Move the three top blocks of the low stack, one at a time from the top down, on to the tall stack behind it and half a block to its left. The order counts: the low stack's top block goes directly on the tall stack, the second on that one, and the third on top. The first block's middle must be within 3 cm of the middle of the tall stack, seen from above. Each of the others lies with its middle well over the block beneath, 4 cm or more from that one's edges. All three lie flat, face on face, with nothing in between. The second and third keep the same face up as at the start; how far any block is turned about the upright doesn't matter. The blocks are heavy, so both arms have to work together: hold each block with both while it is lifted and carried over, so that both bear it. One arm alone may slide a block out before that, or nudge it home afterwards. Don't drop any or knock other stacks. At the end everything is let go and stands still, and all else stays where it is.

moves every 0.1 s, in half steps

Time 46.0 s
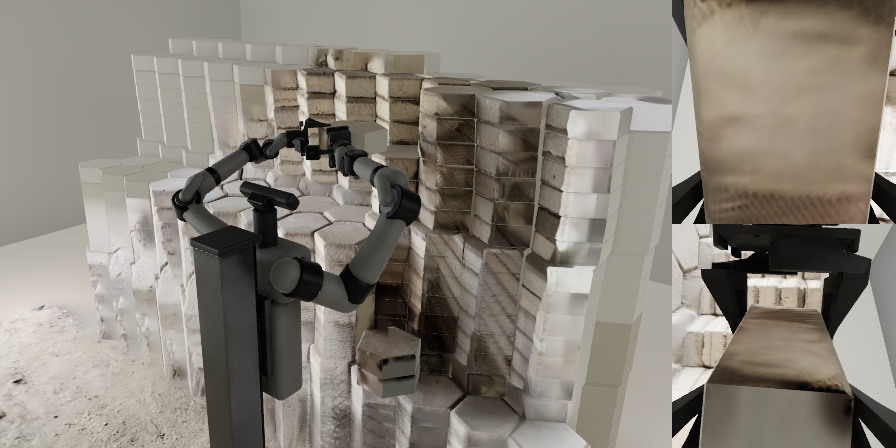C520 R499605724474501596493400499075e540616596 L498605740600496508503600502074e391645688

R514492498 L496474498 B519500500
R514492498 L496474498 B519500500
R514492498 L496474498 B519500500
R514492498 L496474498 B519500500
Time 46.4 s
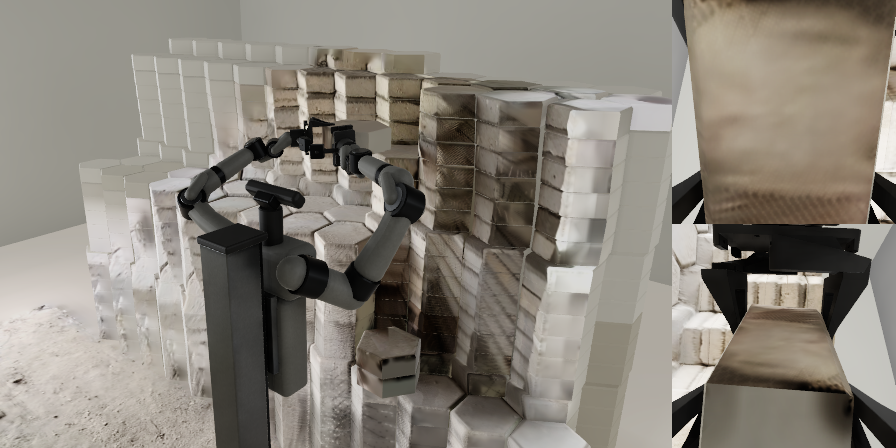C520 R502605728474501596493400499075e543616600 L502605744600496508503600502074e394645692

R514492498 L496474498 B519500500
R514492498 L494474500 B519500500
R514492498 L494474500 B519500500
R514492498 L496474498 B519500500
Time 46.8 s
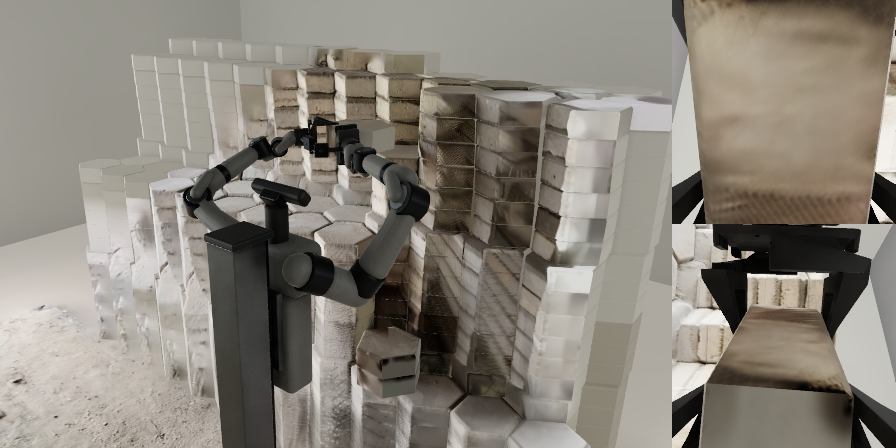C520 R505605731474501596493400499075e546616603 L504605747600496508503600502074e397645695

R514492498 L494474500 B519500500
R514492498 L496474498 B519500500
R514492498 L496474498 B519500500
R514492498 L496474498 B519500500
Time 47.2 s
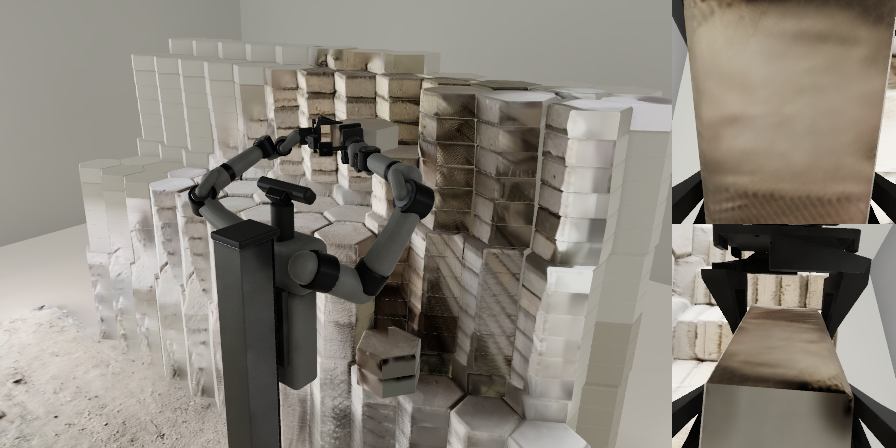C520 R509605735474501596493400499075e549616607 L508605752600496508503600502074e401645699

R514492498 L494474500 B519500500
R514492498 L496474498 B519500500
R514492498 L496474498 B519500500
R514492498 L496474498 B519500500
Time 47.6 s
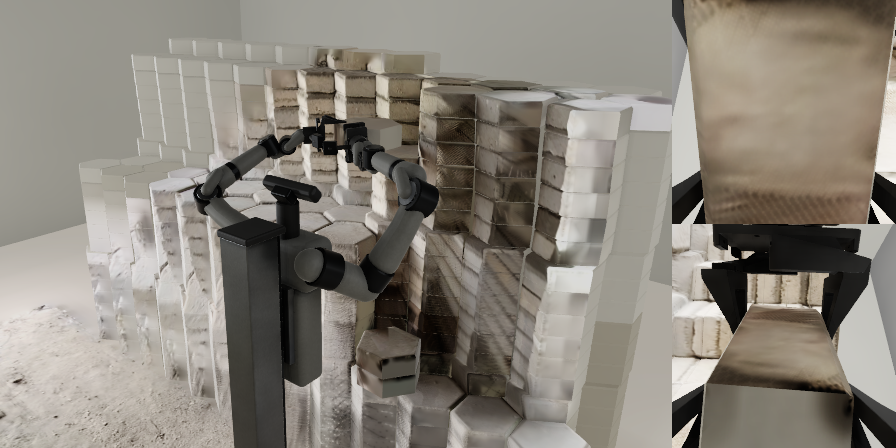C520 R512605739474501596493400499075e552616611 L511605755600496508503600502074e404645703

R514492498 L496474498 B518500500
R514492498 L496474498 B518500500
R514492498 L496474498 B518500500
R514492498 L496474498 B519500500
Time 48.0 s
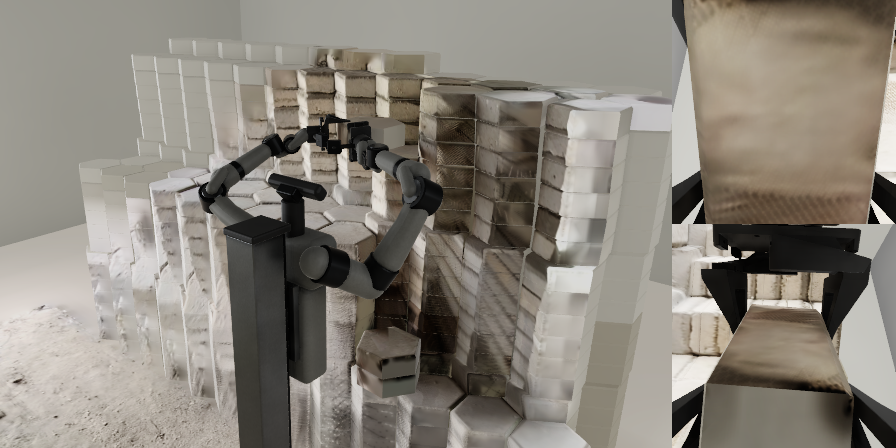C520 R515605743474501596493400499075e556616615 L514605759600496508503600502074e407645707

R514492498 L494474500 B519500500
R514492498 L496474498 B519500500
R514492498 L496474498 B519500500
R514492498 L496474498 B519500500
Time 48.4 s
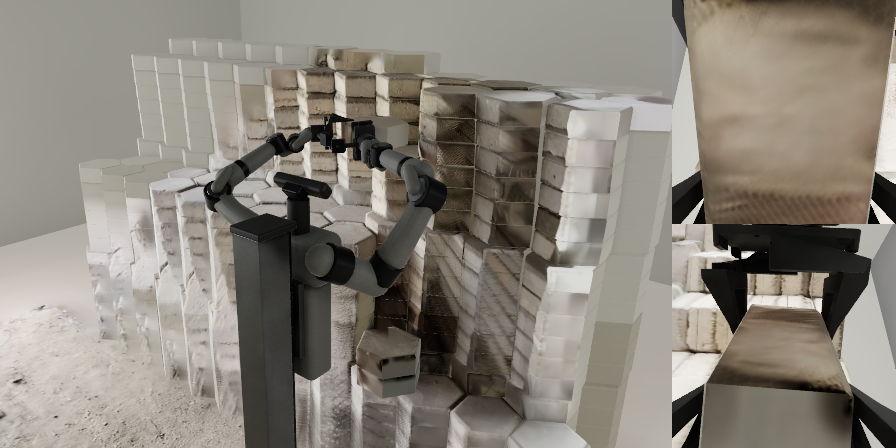C520 R518605746474501596493400499075e558616618 L517605762600496508503600502074e410645710

R514492498 L494474500 B519500500
R514492498 L496474498 B519500500
R514492498 L496474498 B519500500
R514492498 L496474498 B519500500
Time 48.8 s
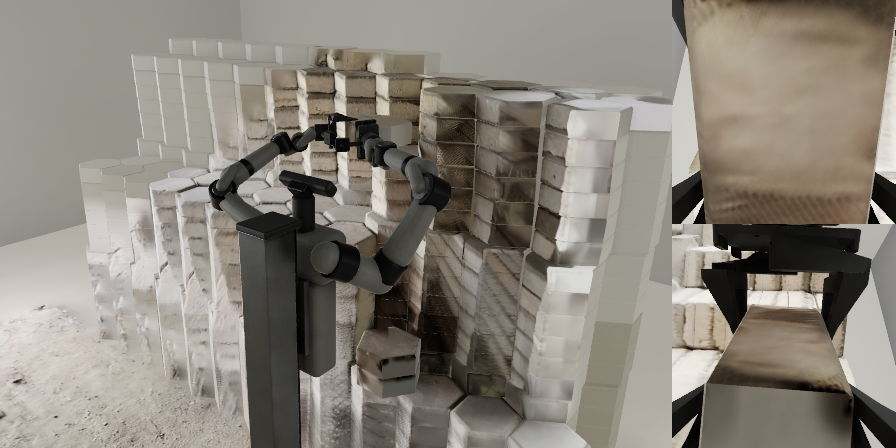C520 R521605750474501596493400499075e562616622 L521605766600496508503600502074e413645714

R514492498 L496474498 B519500500
R514492498 L496474498 B519500500
R514492498 L496474498 B519501500
R514492498 L496474498 B519501500
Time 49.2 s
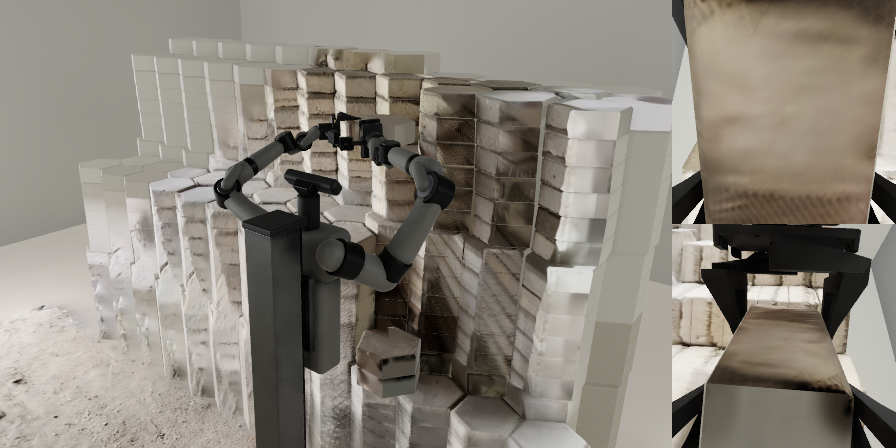C520 R524605754474501596493400499075e565616626 L524605770600496508503600502074e417645718

R514492498 L496474498 B519500500
R514492498 L496474498 B519500500
R514492498 L496474498 B519500500
R514492498 L496474498 B514500500
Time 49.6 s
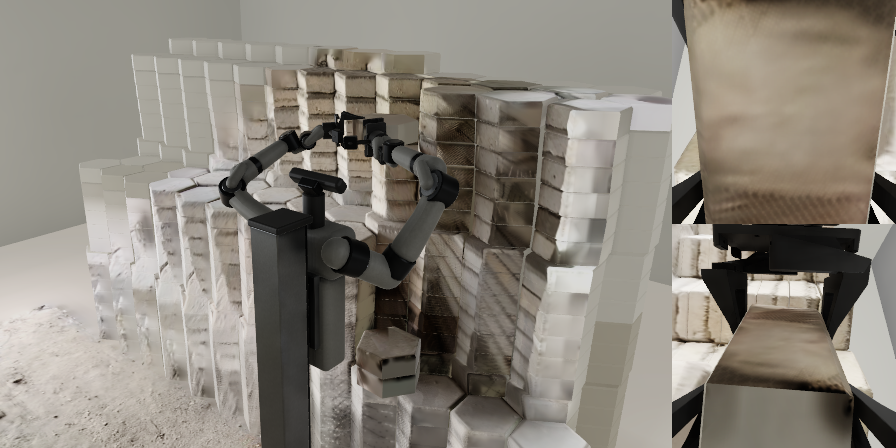C520 R528605758474501596493400499075e568616629 L527605774600496508503600502074e419645721

R514492498 L496474498 B509500500
R514492498 L496474498
R514492498 L496474498
R514492498 L496474498
R514492498 L496474498
R521502500 L503486500
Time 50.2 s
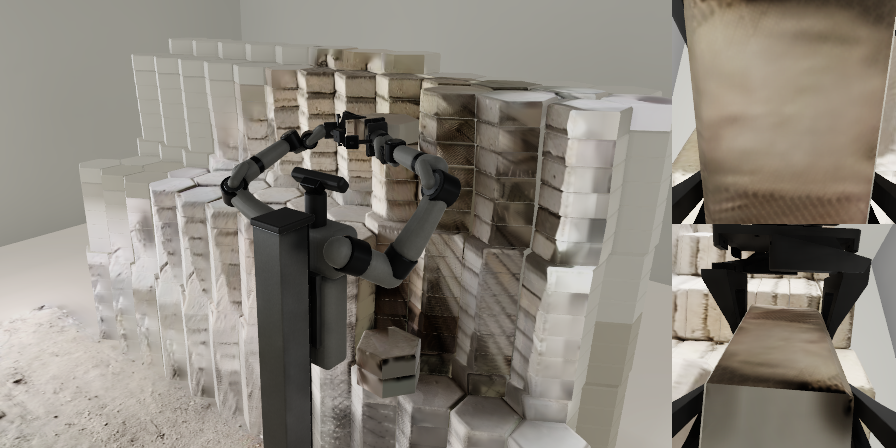C520 R529606759474501596493400499075e569616631 L528605775600496508503600502074e421645723

R530514504 L511496501
R536522506 L518506503499500496490
R536526506497506503490 L521512500
R534522503497506503490 L517508498
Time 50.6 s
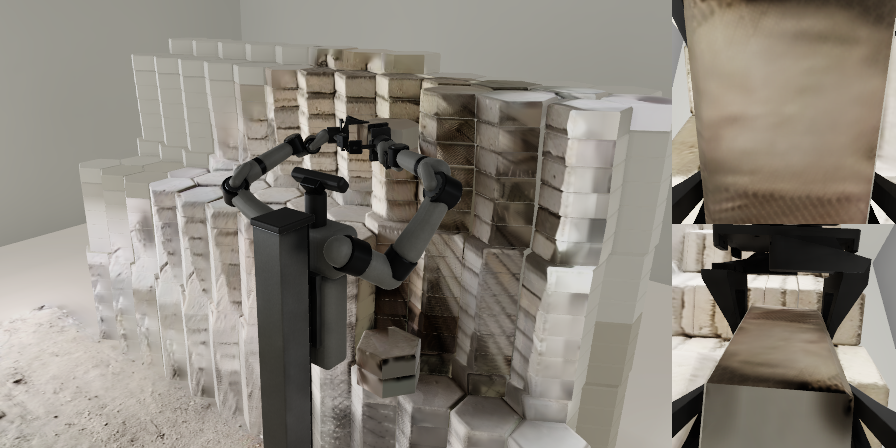C520 R532611760473502596494400500075e571618631 L531611776600497508503600502074e421646723

R530516501 L515502495499500498490
R523508499500504503490 L510496494
R517506498500504503490e513514497 L506494492500502500490
R514506498498504504490e513514497 L505496493
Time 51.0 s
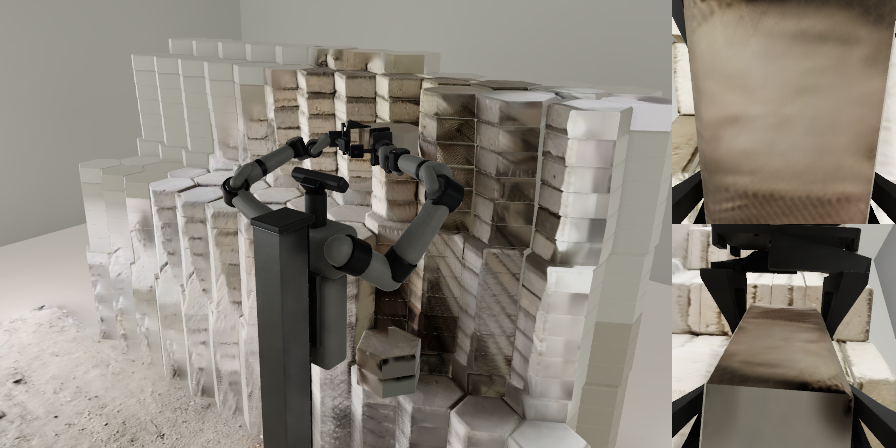C520 R533614760474501597495400500075e572620632 L532614777600498508502600501074e422646723

R513508497497502505490 L503500492498502501490
R511512498495502507490 L505506493
R511516498495502507490 L506514492498502504490
R511522498494502508490 L506518492498502507490
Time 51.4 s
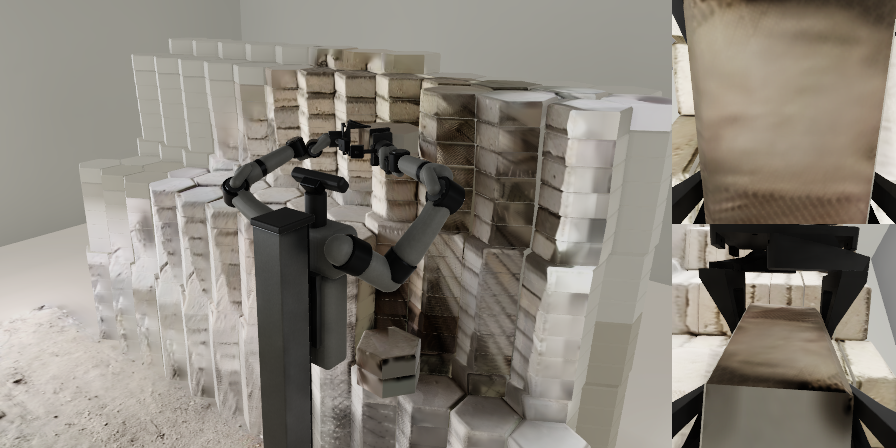C520 R533614760474500597495400499075e573621632 L532613776600498508502600502074e421646723

R510524499492502507490 L506524492498502507490
R510526499492502507490 L508526493498502507490
R510530499491502508490e513518500 L508530493497502508490
R508534501489502509490e514522501 L510536494496502511490
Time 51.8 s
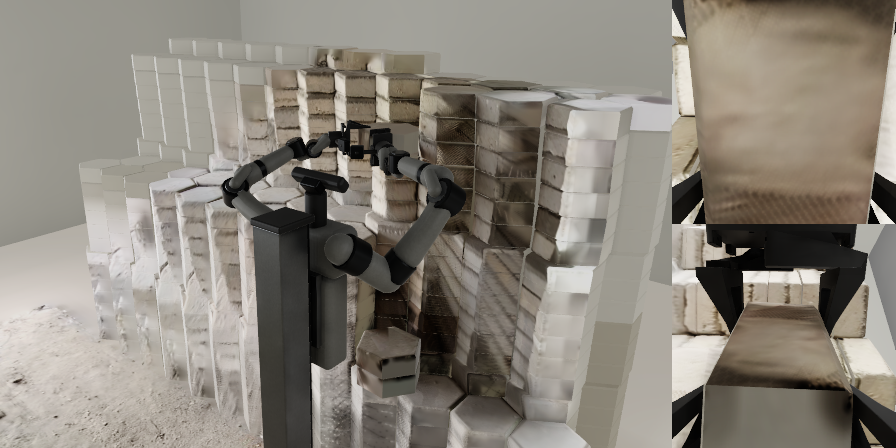C520 R533614760475498597497400497074e573622632 L532614776600497508503600502074e421647723

R508534501490500506490 L510536494496502511490
R510534502488500505490 L512536495496502511490
R508534503488500505490 L512536495496502511490
R508534503488500505490 L512536495496502511490
R508534503488500505490 L510536497496502511490
R508532503488500505490 L512536495496502511490
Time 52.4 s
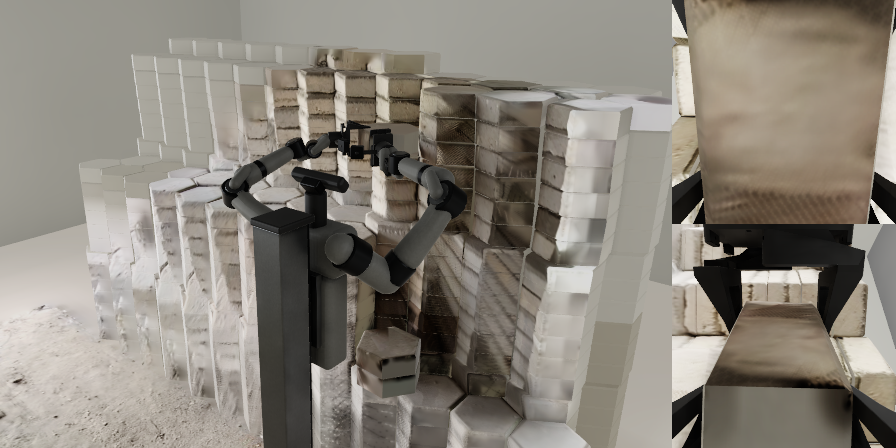C520 R533614760475498597498400497074e574624632 L532614776600497508503600502074e421647723

R508532503488502505490 L513536497496502511490
R508532503488502505490 L513536497496502511490
R507532502490500503490 L511534498496502511490
R507532502490500503490 L510534497496502511490
R508532503488502505490 L511534498496502511490
R507536505488502505490 L512542495496502511490
R505542506490500503490 L512548495496502511490
R505542506490500503490 L512548495496502511490
R505544506488502505490 L513554497498502513490
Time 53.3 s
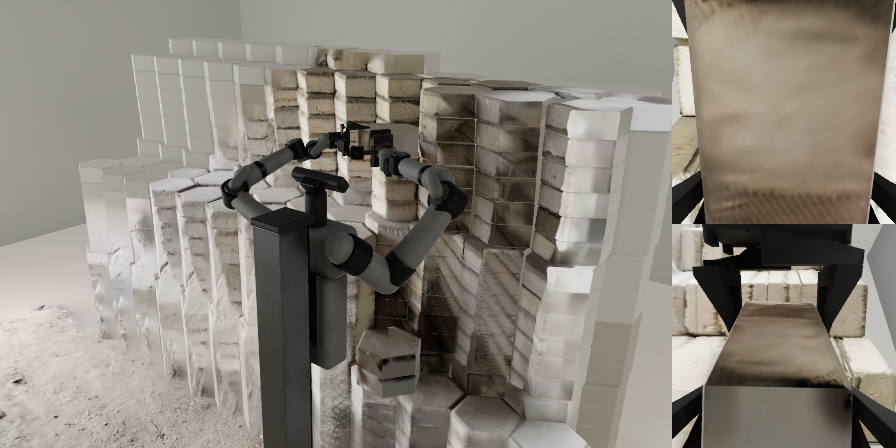C520 R533614759475498597498400497074e574624632 L532614776600496508504600502074e421648723

R507548508488502505490 L515558495498502513490
R505550509488500505490 L513558494495502512490
R505552509488500505490 L515564495495502512490
R506556510488502505490 L516568494495504512490
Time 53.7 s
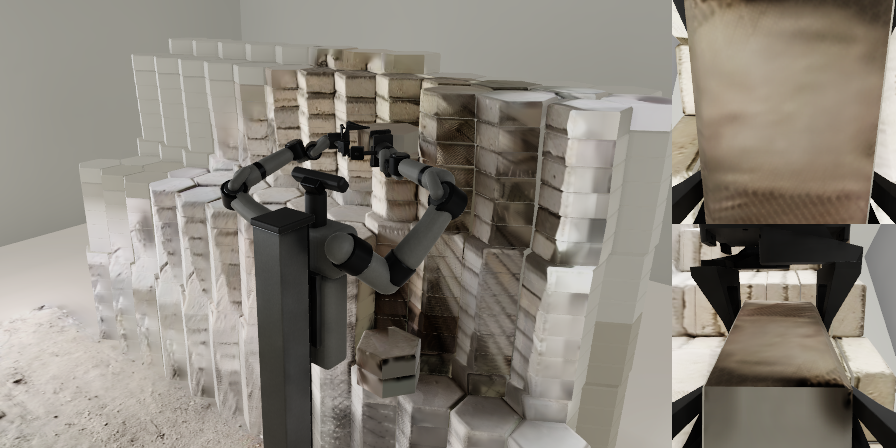C520 R533614759474497597498400496074e574624632 L531614776599495509505600503074e420648723

R505556509487502503490 L516568494495504515490
R506554510485502505490 L516568494493504517490
R506554510485502505490e507514508 L516568494493504517490
R505554512485502505490e507514508 L517566496493504517490
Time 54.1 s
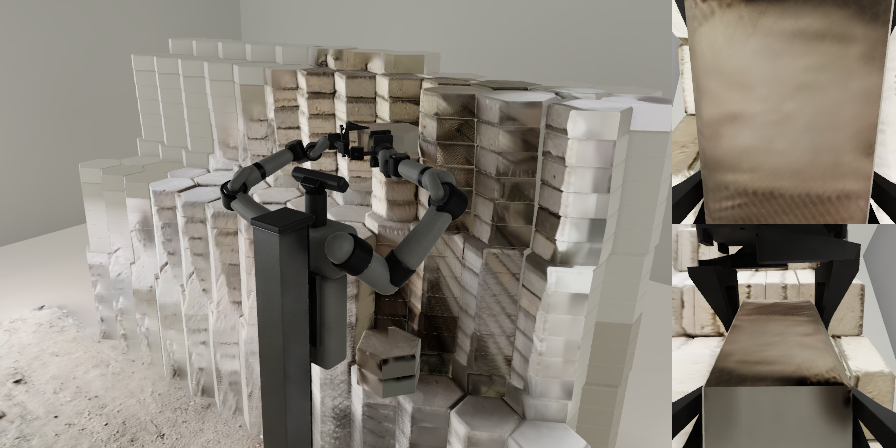C520 R533614759475496597499400495074e575625632 L531614775599494509506600503074e420649723

R505554512484500503490 L519566494493504517490
R505554512484500503490 L519566494493504517490
R503550510486500502490 L517568496494504518490
R502546509487500500490 L517568496494504518490
R502544509487500500490 L517566496493504517490
R499542508487500500517 L519570494493504517518
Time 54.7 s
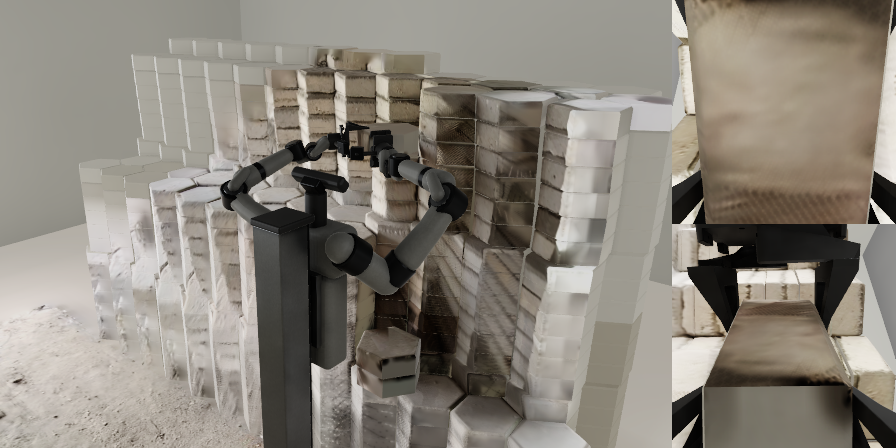C520 R533614759475496597499400495074e575625632 L531614775599494509506600503074e420649723

R498538510489500502517 L519574494493504517518
R497538508487500500515 L520574493494504518515
R490540506489498499500 L529586494492504525500
R488538505487498498500 L530588492492506525500
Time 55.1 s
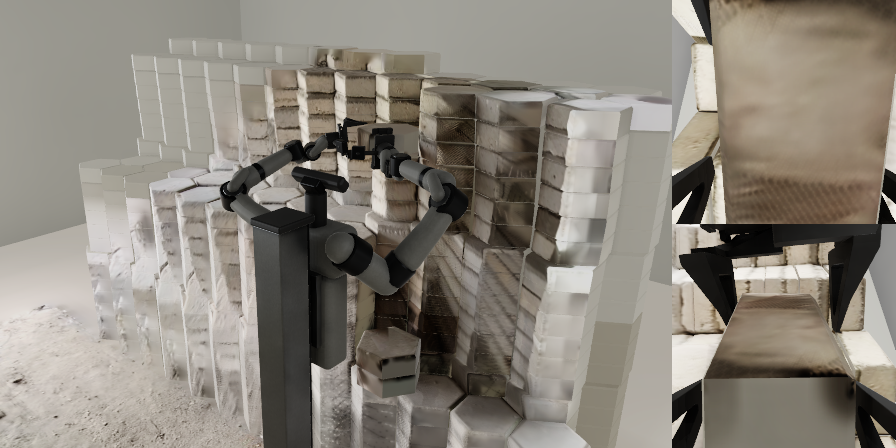C520 R534614760476496597500400496088e575625632 L530612776599490509509599504090e420650723

R487538506487498498500 L529588494492506525500
R487538506489498499500 L529588494491504523500
R488540505489498499500 L530588495491504523500
R488532505490498498500 L526576491493506522500
R490524503493498498500 L518550493496504514500
